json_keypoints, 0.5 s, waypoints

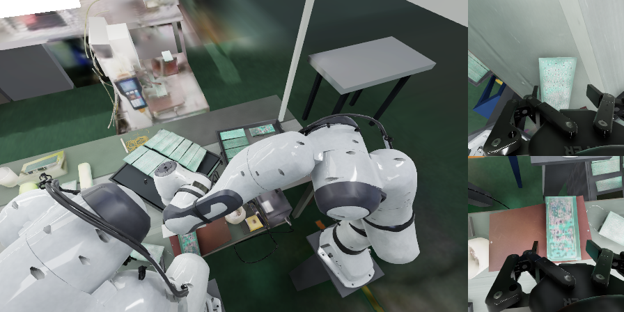R 261 248 102, -21 5 -98, 8 100 3, 85. L 286 448 49, -13 -22 -97, 86 -52 0, 84. Camera -52 179 956, 55 -22 -81, -38 -93 0
{"right": {"points": [286.4, 242.2, 219.4, 256.8, 195.7, 100.6, 264.8, 300.2, 104.0]}, "left": {"points": [302.0, 474.4, 164.8, 330.9, 420.7, 49.1, 241.7, 474.4, 48.7]}}

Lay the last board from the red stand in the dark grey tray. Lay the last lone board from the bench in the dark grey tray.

{"right": {"points": [275.3, 253.8, 198.3, 245.6, 207.2, 79.5, 253.6, 312.0, 82.9]}, "left": {"points": [300.8, 473.1, 162.0, 329.5, 420.0, 46.1, 240.7, 473.3, 45.9]}}
